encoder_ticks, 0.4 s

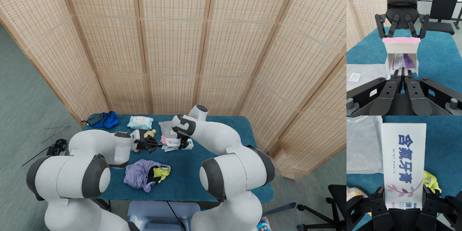R joints -4 3 17 -132 27 132 25, 484 -80 183, -8 34 -94, -97 -24 0, 55. L joints -18 -2 13 -148 -89 122 96, 452 41 212, 21 -87 -44, -97 -23 0, 2. Camera -118 -42 1146, 66 0 -75, 2 -100 1
1997,2086,2242,541,2350,3549,2334,55,1844,2022,2200,362,1038,3435,3143,2

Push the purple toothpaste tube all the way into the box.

1997,2086,2242,542,2351,3549,2334,15,1839,2026,2198,368,1030,3440,3143,0
